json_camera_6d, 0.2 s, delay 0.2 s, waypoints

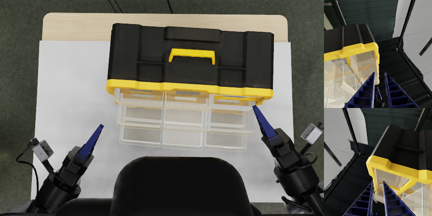R 229 4 969, -47 -86 -19, 2 -22 97, 21. L -150 49 954, 49 -86 -15, -2 16 -99, 22. Camera 1233, 0 -16 -99
{"right": {"position": [0.229, 0.004, 0.969], "rotation": [0.883, -0.454, -0.123, 0.021, -0.223, 0.974], "gripper": 0.021}, "left": {"position": [-0.150, 0.049, 0.954], "rotation": [-0.871, -0.487, -0.061, -0.018, 0.156, -0.988], "gripper": 0.022}}

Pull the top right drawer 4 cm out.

{"right": {"position": [0.229, -0.013, 0.963], "rotation": [0.882, -0.455, -0.123, 0.021, -0.222, 0.975], "gripper": 0.022}, "left": {"position": [-0.150, 0.050, 0.954], "rotation": [-0.871, -0.488, -0.063, -0.021, 0.165, -0.986], "gripper": 0.022}}
